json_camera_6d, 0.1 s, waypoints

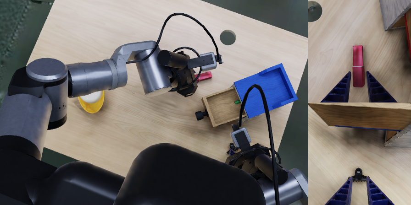R 234 132 1180, -20 -28 94, 91 -42 6, 25. L 120 -75 1214, 50 2 87, 24 96 -16, 29. Camera 1226, 0 -16 -99
{"right": {"position": [0.234, 0.132, 1.180], "rotation": [-0.376, -0.863, -0.338, 0.906, -0.419, 0.064], "gripper": 0.025}, "left": {"position": [0.120, -0.075, 1.214], "rotation": [0.834, -0.287, -0.472, 0.241, 0.958, -0.156], "gripper": 0.029}}

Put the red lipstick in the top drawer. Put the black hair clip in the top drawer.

{"right": {"position": [0.233, 0.135, 1.181], "rotation": [-0.375, -0.865, -0.334, 0.906, -0.418, 0.066], "gripper": 0.026}, "left": {"position": [0.120, -0.075, 1.214], "rotation": [0.834, -0.288, -0.470, 0.243, 0.958, -0.155], "gripper": 0.030}}
